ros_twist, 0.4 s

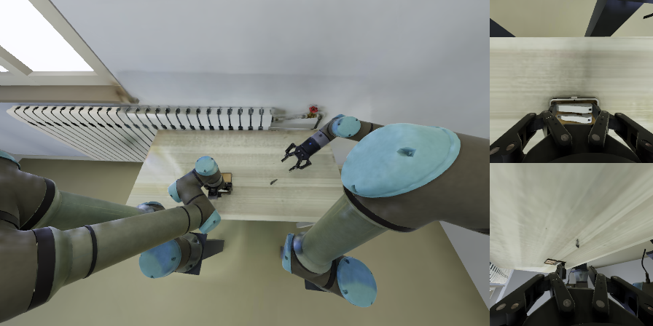R 432 -151 122, -46 68 -57, -83 -56 0, 60. L 303 192 11, 1 0 -100, -6 100 0, 77. Camera 79 9 770, 47 8 -88, 9 -99 -4

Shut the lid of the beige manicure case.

right_twist: {linear: {x: 0.000, y: 0.000, z: 0.000}, angular: {x: 0.00, y: 0.00, z: 0.00}}
right_gripper: {position: 0.060}
left_twist: {linear: {x: 0.006, y: -0.002, z: 0.026}, angular: {x: -0.01, y: 0.09, z: 0.00}}
left_gripper: {position: 0.088}
